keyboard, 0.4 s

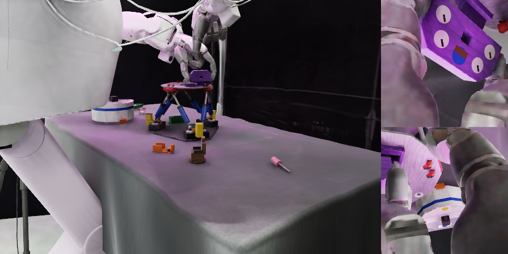R 25 15 983, -6 100 3, -16 2 -99, 28, tips -50 -78 196, -47 -113 195, -27 -78 95, -8 -80 90, 11 -87 79. L 26 84 1081, 11 91 -39, 96 1 30, 63, tips -58 59 196, -60 138 197, -30 81 94, -8 84 90, 10 90 79. Camera 267, 0 22 98, 100 0 0

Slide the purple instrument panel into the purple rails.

R> z3 L> a4 s2 x43
